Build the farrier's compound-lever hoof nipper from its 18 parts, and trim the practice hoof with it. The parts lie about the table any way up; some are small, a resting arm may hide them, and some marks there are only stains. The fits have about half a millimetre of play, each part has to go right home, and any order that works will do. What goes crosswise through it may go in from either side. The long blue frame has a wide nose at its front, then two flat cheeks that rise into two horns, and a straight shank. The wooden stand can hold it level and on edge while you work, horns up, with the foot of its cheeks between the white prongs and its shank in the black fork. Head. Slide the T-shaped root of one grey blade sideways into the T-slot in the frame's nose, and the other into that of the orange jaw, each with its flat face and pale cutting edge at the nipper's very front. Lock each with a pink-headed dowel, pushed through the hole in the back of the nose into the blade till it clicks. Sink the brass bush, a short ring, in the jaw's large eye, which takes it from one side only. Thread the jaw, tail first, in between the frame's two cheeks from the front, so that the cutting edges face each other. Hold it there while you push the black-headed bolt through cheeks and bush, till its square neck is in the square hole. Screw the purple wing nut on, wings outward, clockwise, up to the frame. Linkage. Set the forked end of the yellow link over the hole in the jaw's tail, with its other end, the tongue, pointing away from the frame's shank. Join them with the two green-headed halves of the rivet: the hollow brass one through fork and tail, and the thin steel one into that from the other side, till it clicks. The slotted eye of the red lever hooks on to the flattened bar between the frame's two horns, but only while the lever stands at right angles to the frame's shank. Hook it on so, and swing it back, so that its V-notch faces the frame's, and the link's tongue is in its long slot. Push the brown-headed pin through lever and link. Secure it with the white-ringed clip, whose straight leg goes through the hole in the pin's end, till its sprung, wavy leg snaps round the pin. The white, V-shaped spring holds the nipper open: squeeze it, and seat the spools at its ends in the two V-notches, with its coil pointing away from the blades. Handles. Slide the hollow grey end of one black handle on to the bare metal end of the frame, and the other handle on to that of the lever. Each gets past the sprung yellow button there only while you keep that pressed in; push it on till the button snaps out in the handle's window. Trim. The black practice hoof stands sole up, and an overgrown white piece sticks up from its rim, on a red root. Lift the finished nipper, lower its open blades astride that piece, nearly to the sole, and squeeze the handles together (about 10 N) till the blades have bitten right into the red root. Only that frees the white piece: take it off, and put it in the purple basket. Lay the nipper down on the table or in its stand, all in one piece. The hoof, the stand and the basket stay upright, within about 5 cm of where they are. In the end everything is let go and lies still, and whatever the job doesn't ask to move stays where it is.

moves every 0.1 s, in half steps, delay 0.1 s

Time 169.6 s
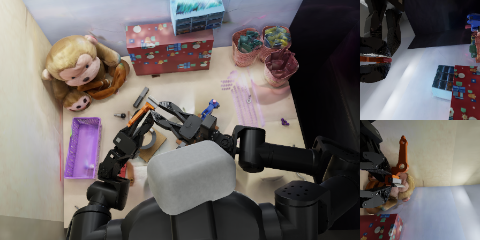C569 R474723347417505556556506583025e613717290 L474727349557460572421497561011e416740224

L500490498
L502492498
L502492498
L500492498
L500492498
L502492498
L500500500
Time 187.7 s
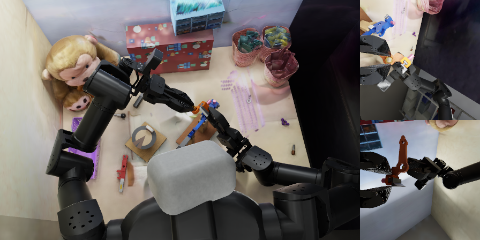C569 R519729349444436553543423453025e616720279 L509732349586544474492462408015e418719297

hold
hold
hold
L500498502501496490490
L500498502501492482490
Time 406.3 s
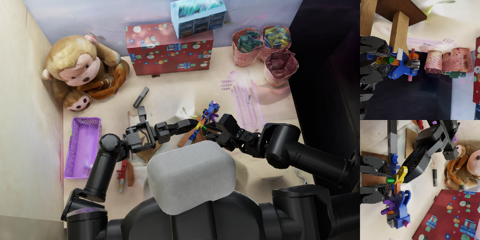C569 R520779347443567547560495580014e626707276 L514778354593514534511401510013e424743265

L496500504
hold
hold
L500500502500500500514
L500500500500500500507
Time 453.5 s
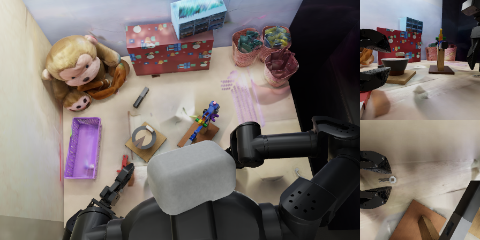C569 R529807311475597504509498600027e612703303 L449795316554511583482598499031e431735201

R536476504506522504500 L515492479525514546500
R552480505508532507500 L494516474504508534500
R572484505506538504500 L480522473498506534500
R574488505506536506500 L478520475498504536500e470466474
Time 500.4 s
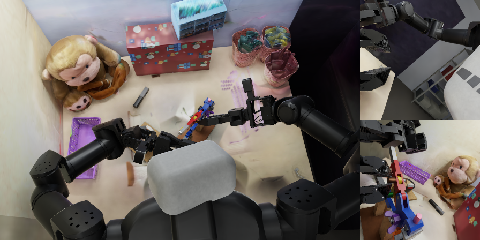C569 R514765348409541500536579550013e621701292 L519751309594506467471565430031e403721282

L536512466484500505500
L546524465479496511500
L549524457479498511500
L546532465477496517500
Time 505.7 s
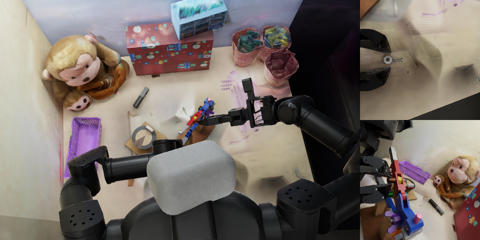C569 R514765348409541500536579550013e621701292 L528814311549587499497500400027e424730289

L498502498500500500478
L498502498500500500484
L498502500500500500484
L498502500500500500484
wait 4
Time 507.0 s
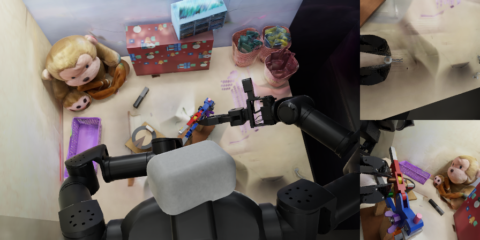C569 R514765348409541500536579550013e621701292 L527805309548588498497499400017e423728290

L499372518490504497490
L492374528484504497490
L494372530478504497490
L482380537472502498490
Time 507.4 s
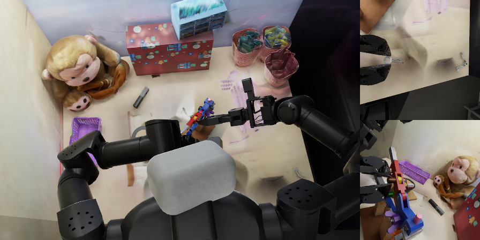C569 R514765348409541500536579550013e621701292 L525781310549586485494487401017e422720298

L477384541470502498490
L469398544468500500490
L465410544466498502490
L461428546466492504490
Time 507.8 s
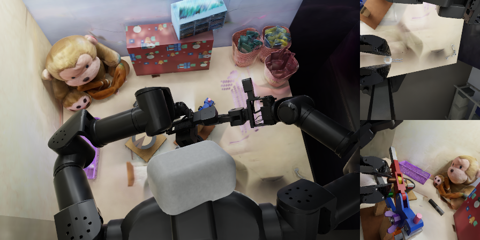C569 R514765348409541500536579550013e621701292 L520759314548579463491462408017e422706307

L459440543466490504490
L459452539466486502490e489438515
L459462539468484504490e489444511
L457474539470480504490
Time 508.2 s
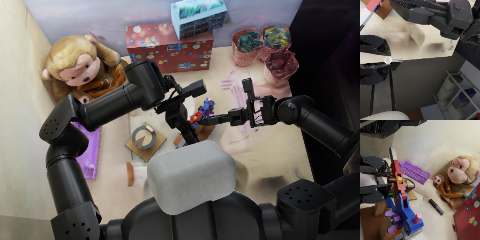C569 R514765348409541500536579550013e621701292 L512748321551568447498439421017e421694311

L462478536470478502490
L462486532470476500490
L464490532470476500490
L466496528470474498490e490490497
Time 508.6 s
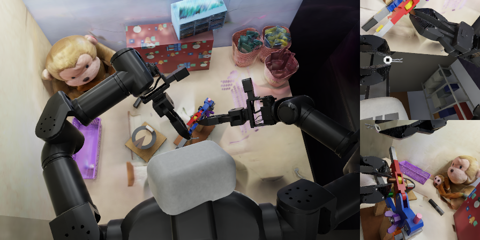C569 R514765348409541500536579550013e621701292 L504744327558556441509423437017e419690311

L468502528472472498490e488492497
L464508532474472498490
L468508528474472496490
L472512524474470494490
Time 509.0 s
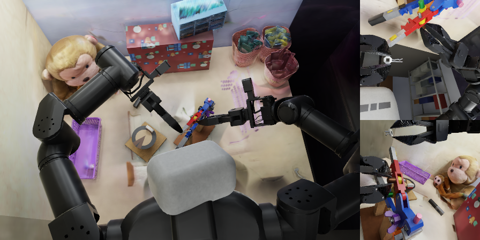C569 R514765348409541500536579550013e621701292 L497744332570542443517412456017e417690310

L474514524476470492490
L476518527477470490490
L476520525477468488490
L478522523479468487490e479522481
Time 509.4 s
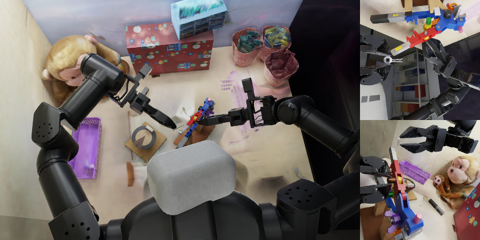C569 R514765348409541500536579550013e621701292 L492747337583529453519405476017e414696307

L480526523481468487490e481522481
L480538523481468489490
L485538521481468487490
L493542520483468485490
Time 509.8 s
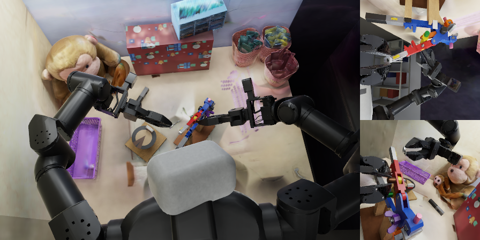C569 R514765348409541500536579550013e621701292 L489753341594515470513401494017e411702303

L501546520485468483490
L519542511491480487490
L532530504494490494490
L540514503
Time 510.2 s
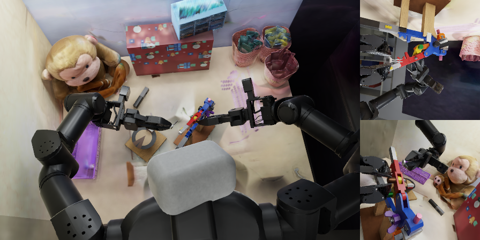C569 R514765348409541500536579550013e621701292 L490762344599504486505400504017e411711298

L532512502
L526510502500498498490
L522506503
L516504503500496498490
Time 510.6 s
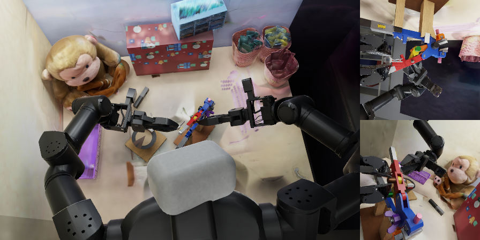C569 R514765348409541500536579550013e621701292 L496764344599503488504400505017e414714298

L512500503
L512498501
L512496501
L514496501
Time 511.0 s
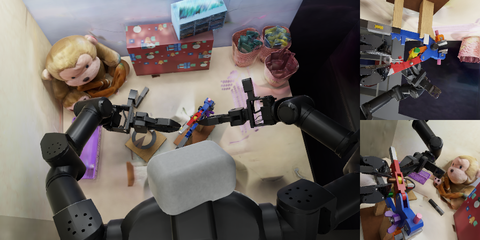C569 R514765348409541500536579550013e621701292 L498766344599503489504400505017e414715297

L516494501e506496506
L514494501
L506498498
L504496502
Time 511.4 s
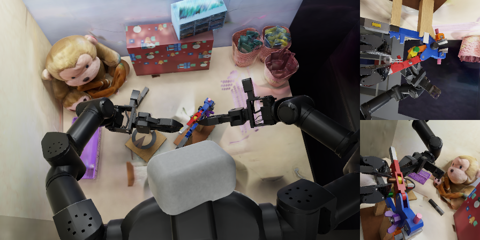C569 R514765348409541500536579550013e621701292 L500765344599503489503400505017e414715298

L504496502
L502496502
L502496502
L502496502
L502496502
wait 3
L506500502502498496490
L510500505506496494490
L510502503506496496490
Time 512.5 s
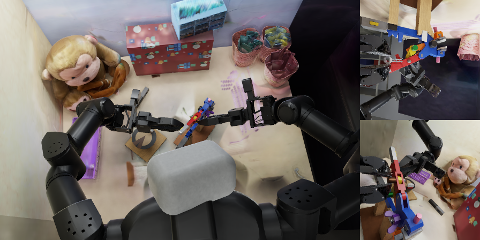C569 R514765348409541500536579550013e621701292 L501765345600501490502400503017e415715298

L508502503
L506502504
L507502508
L506502504
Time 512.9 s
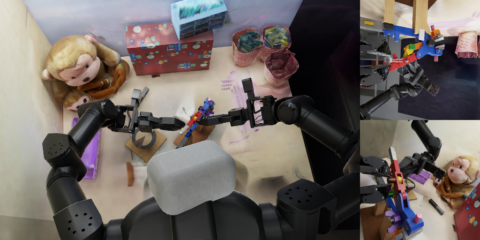C569 R514765348409541500536579550013e621701292 L502765346600500492500400501017e415716297

hold
hold
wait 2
L502504498
L502506498500498500490
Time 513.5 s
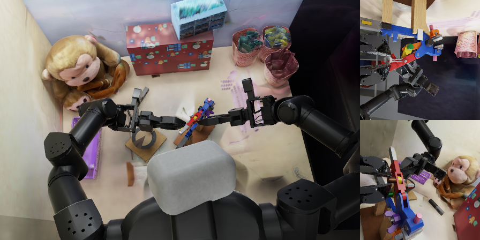C569 R514765348409541500536579550013e621701292 L502765347600500492500400501017e416716298

L502504498
hold
hold
hold
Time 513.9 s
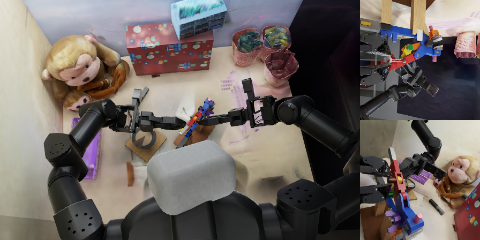C569 R514765348409541500536579550013e621701292 L503765347600500493500400501017e416716297

L496500500
L492500501
L494500502
L496502504
L498500504
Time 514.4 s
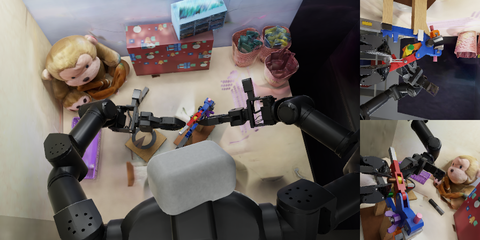C569 R514765348409541500536579550013e621701292 L502765346600500493500400501017e416716297

L498500504
L498500504
L498500504
hold
hold
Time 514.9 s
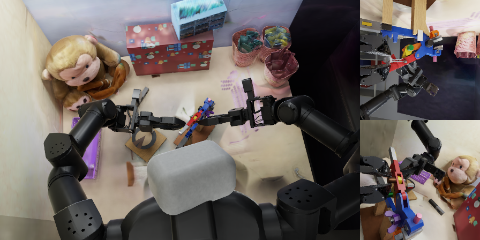C569 R514765348409541500536579550013e621701292 L502765347600500493500400501017e416716297

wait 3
L502500500
L504500502
L504500504
L504500504
L504500504
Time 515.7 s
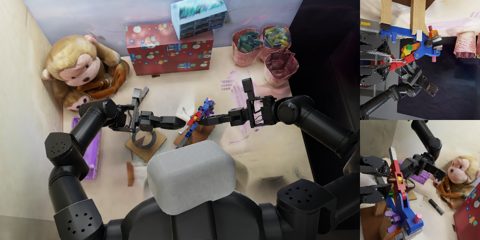C569 R514765348409541500536579550013e621701292 L502765347600500493500400501017e416716298

L504500504
L502502504
hold
hold
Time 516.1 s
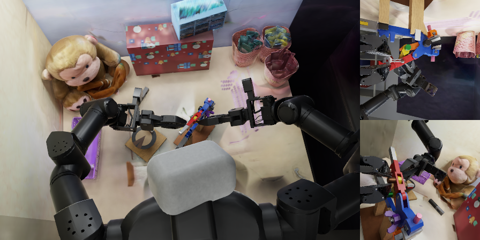C569 R514765348409541500536579550013e621701292 L503765348600500493500400501017e418716299

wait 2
L502500502
L504500504
L506500506
L506500506
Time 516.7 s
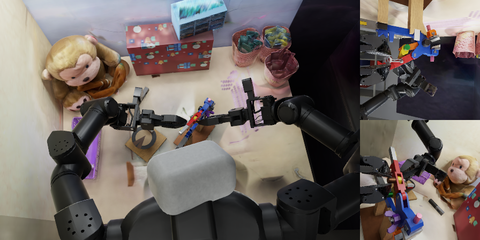C569 R514765348409541500536579550013e621701292 L503765349600500493500400501017e418716299

L506500506
L506500506
L505500508
L505500508
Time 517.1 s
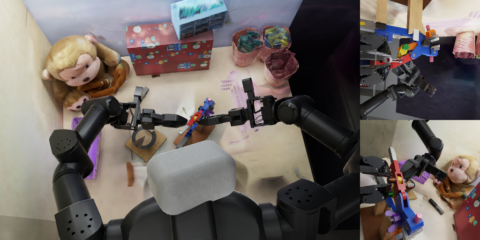C569 R514765349409541501536579550013e621701292 L504766350600500493500400502017e420715300

L500500500
L500500500
hold
hold
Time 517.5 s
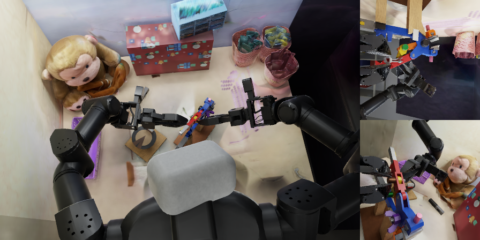C569 R514765349409541501536579550013e621701292 L504766350600500493500400501017e420715301

hold
L502500502
L502500504
L504500506
L504500506
L504500506
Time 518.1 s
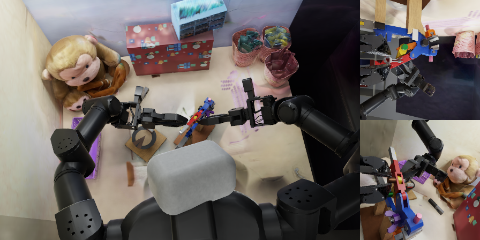C569 R514765349409541501536579550013e621701292 L504766350600500493500400502017e421715301

L504500506
L504500504
hold
hold
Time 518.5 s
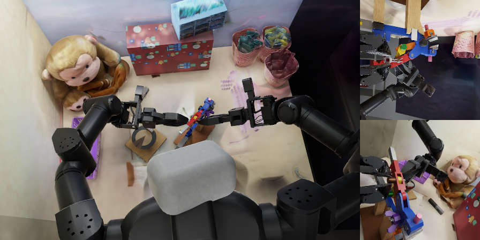C569 R514765349409541501536579550013e621701292 L505766351600500493500400502017e422715301

hold
L502498502
L502496502
L502498502
hold
hold
L502498502
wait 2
L500498502498500500514
L498498500498500500514
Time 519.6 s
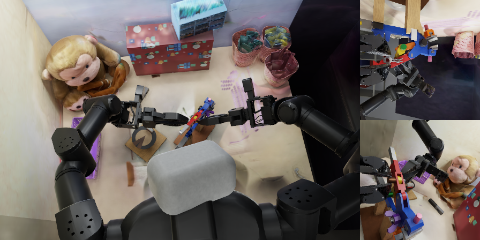C569 R514765349409541501536579550013e621701292 L505766351600500493500400502017e422715301

L498498500500500500512
L496500498500500500505
hold
hold
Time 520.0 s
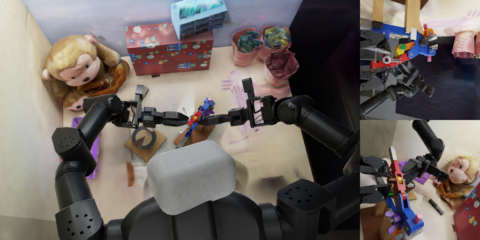C569 R514765348409541500536579550013e621701292 L505765351600500493501400501029e422715302

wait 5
L486500501
L470500502
L466478500490498501500
L470454494480496501500
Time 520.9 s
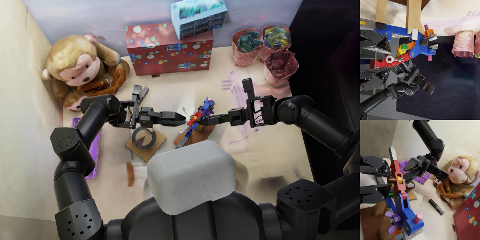C569 R514765348409541500536579550013e621701292 L501764351600500493500400503029e421714301

L479456491474496500500
L485474487468498502500
L491490479468500506500
L495494480473502508500
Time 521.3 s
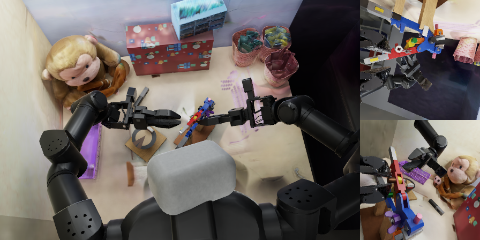C569 R514765348409541500536579550013e621701292 L498757348600500495501403524029e416713300

L495496488484502505500
L497502492489502509500
L501504488493504514500e482478503
L499502486493506512500e478472505
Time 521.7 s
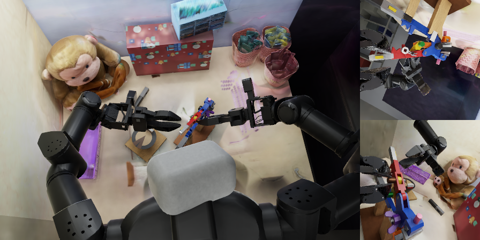C569 R514765348409541500536579550013e621701292 L498756346600504493506407535029e415713299

L497510482495508514500
L501508484497506516500
L501504488501506520500
L499504486501508522500
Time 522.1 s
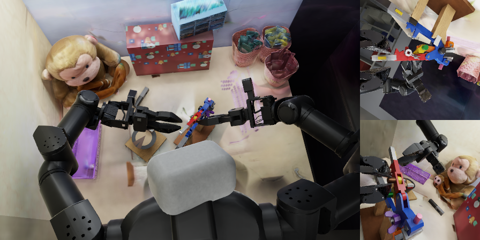C569 R514765348409541500536579550013e621701292 L498756343599513489516409537029e411708300

L501502490501506514500
L498502494500504506500e495480508
Le499486508
hold
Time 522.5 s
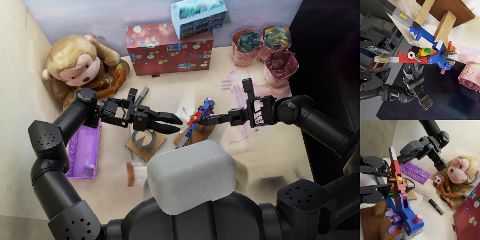C569 R514765348409541500536579550013e621701292 L498756341597521486525410537029e408704300

hold
hold
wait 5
L510504501502500500500
L518508499504500502500
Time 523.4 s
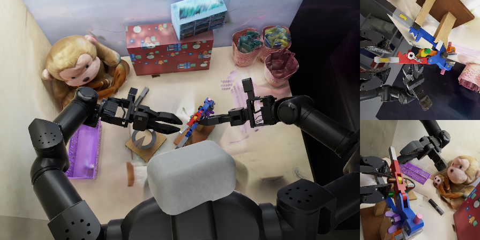C569 R514765348409541500536579550013e621701292 L498757342597522486525410536029e408703301

L518504497
L514502495
L510504497
L512502493
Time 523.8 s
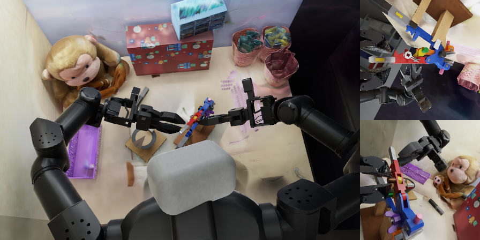C569 R514765348409541500536579550013e621701292 L501757342596523487526410535029e408703301

L512502493
L512504493
L512504495
L508502495
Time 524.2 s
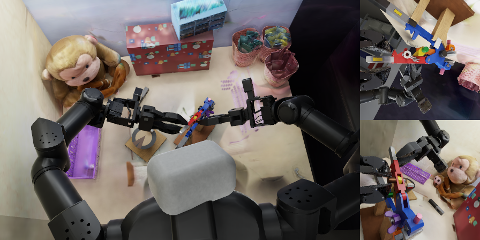C569 R514765348409541500536579550013e621701292 L503758342596523487526410535029e408703301

L502502494500500500470
L500502496500500500470e502492504
L500502498500500500479e502492506
L498502498500502500483
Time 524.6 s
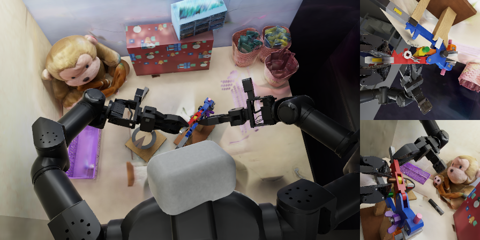C569 R514765349409541500536579550013e621701292 L504758341597522487526410535017e408703301

L500500498500500500483
L500500500500500500483
hold
hold
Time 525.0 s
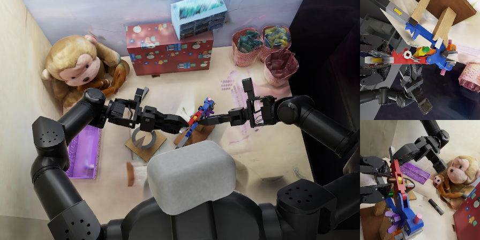C569 R514765349409541500536579550013e621701292 L504758341597522486526410535017e408703301

hold
hold
R500500500500500500514
R500500500500500500514
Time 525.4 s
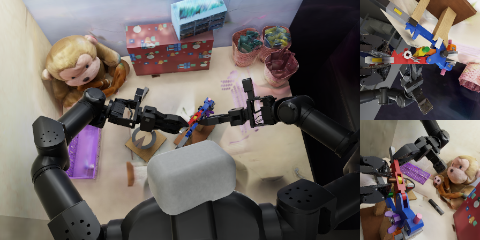C569 R514765349409541500536579550014e621701292 L504758341596522486526410535017e409703301

R500500500500500500512
R500500500500500500505
hold
hold
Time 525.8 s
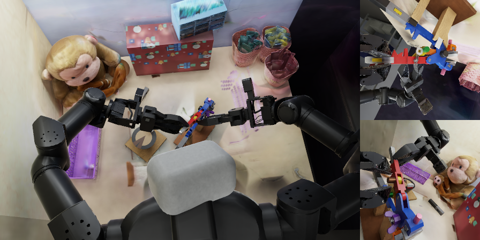C569 R514765349409541500536579550026e621701292 L504758341596522486526410535017e409703301

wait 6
R518492499
R536484500
R560482500502498496534
R570484497505496492534
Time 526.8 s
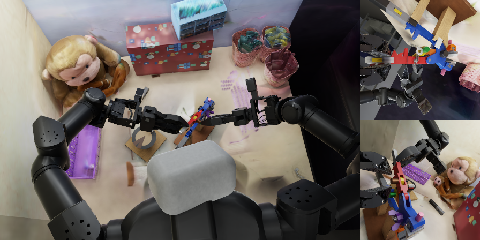C569 R518763348409541499535579550029e623699291 L504758341596522486526410535017e409703301

R576486497505496490526
R546490499503498492510
R545502493505496488500
R557512480509490483500
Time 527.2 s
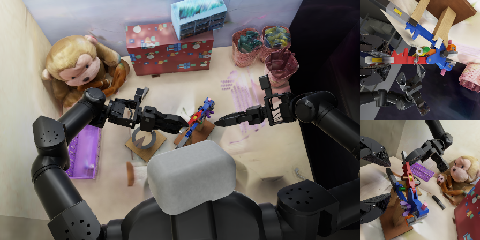C569 R530761346411546498538576553059e627693287 L504758341596522486526410535017e409703301

R574518479509490479500
R543508487505494488500
R539514482505494488500
R554524473507490484500
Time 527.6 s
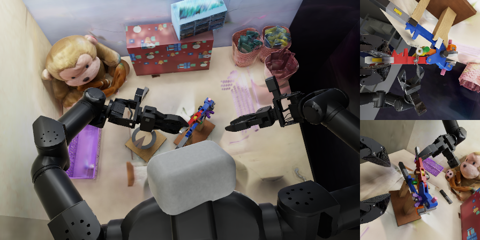C569 R540764343417555495542569559059e630688284 L504758341596522486526410535017e409703301

R568526470507490480500
R541516483505494486500
R539518480505494488500
R552526473507490484500
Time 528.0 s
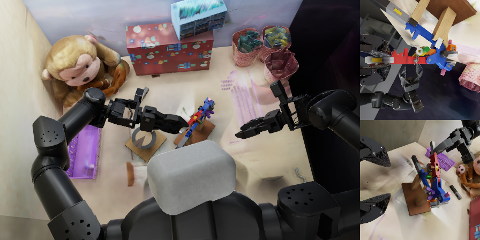C569 R550767338424564493545561565059e632685280 L504758341596522486526410535017e409703301

R566532466507490480500
R540518477503494488500
R540520477503494488500
R552526471505490484500
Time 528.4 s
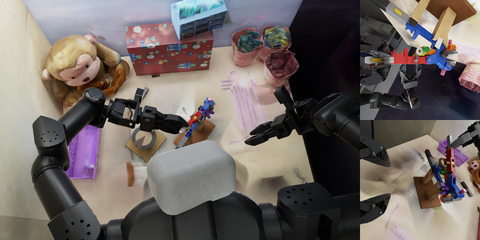C569 R560772334431572491547554570059e634681276 L504758341596522486526410535017e409703301

R564532464505490482500
R539520479505494490500
R540522477503494488500
R552528471505492484500
